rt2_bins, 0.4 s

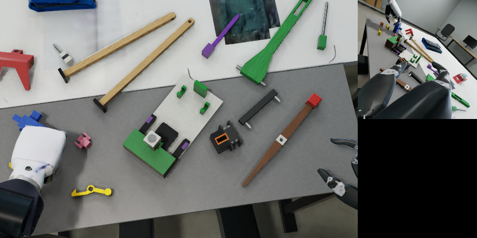R 320 -251 178, 52 84 -16, 77 -37 52, 50, tips 21 86 175, 22 153 191, 2 93 123, -16 98 125, -34 101 121. L 401 239 70, 8 -5 -100, 92 -38 10, 21, tips 12 92 169, 14 135 180, 20 94 118, 37 92 111, 53 94 119. Camera 182 26 1018, 27 -3 -96, -11 -99 0

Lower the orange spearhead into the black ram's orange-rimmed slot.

0 128 128 128 128 128 128 97 128 128 128 128 128 128 128 128 128 128 128 128 128 128 128 113 157 120 136 136 145 202 128 128 128 128 128 128 128 128 128 128 128 128 128 128 128
